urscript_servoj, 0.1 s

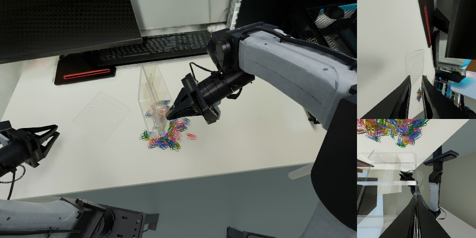R joints 28 116 91 -69 -65 87, 256 78 163, -45 79 -42, -87 -49 2, 3. L joints 75 93 44 -41 59 3, 202 428 76, 83 -21 -52, 49 -20 85, 23. Camera 62 1 553, 43 14 -89, 16 -98 -7
servoj([0.4939, 2.0190, 1.5805, -1.2055, -1.1327, 1.5169]) # right
rq_move(248) # right
servoj([1.3096, 1.6216, 0.7743, -0.7083, 1.0226, 0.0505]) # left
rq_move(194) # left

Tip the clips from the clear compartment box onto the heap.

servoj([0.4972, 1.9991, 1.8345, -1.4019, -0.5678, 1.5404]) # right
rq_move(255) # right
rq_move(192) # left
